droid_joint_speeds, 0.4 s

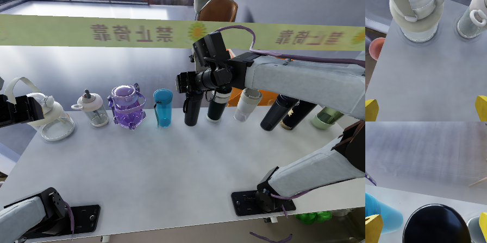R joints 35 84 68 -26 16 17, 370 -111 211, 74 18 -65, 21 -98 -4, 94. L joints 20 52 68 -76 0 0, 185 378 236, 46 17 -87, 35 -94 0, 93. Camera -95 -5 542, 64 -10 -76, -10 -99 5

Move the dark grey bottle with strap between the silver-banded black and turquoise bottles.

[0.08, -0.27, 0.06, -0.36, 0.06, 0.07, 0.00, 0.00, 0.00, 0.00, 0.00, 0.00, 0.00, 0.01]
